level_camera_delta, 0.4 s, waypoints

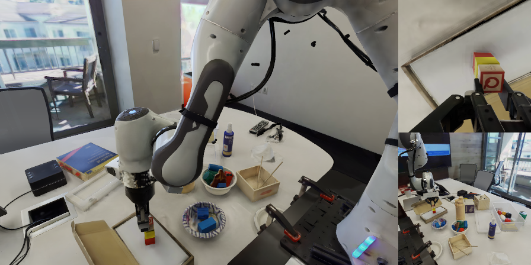R -147 525 417, -2 100 -1, 28 0 -96, 26. Camera 648, 1 47 88, 100 -2 0

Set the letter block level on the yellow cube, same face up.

R498500499500502500474
